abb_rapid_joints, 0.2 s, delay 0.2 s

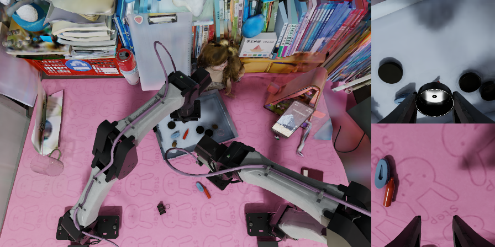R joints 50 87 53 -57 1 1, 155 -128 73, 0 -1 -100, 75 -66 1, 29. L joints -41 142 131 -76 0 -41, 369 -16 72, 4 -4 -100, -1 -100 4, 31. Camera 48 -6 822, 37 -1 -93, -2 -100 0
T_ROB_R: MoveAbsJ [49.9,86.9,53.1,-57.0,0.6,0.8], vmax, fine, tool0;
T_ROB_R: g_MoveTo 29.3;
T_ROB_L: MoveAbsJ [-41.4,141.8,130.8,-75.8,0.1,-41.1], vmax, fine, tool0;
T_ROB_L: g_MoveTo 31.1;

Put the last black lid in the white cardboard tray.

T_ROB_R: MoveAbsJ [58.5,93.7,56.9,-53.2,0.2,15.5], vmax, fine, tool0;
T_ROB_R: g_MoveTo 28.7;
T_ROB_L: MoveAbsJ [-40.9,145.4,127.3,-72.4,0.2,-40.0], vmax, fine, tool0;
T_ROB_L: g_MoveTo 18.4;
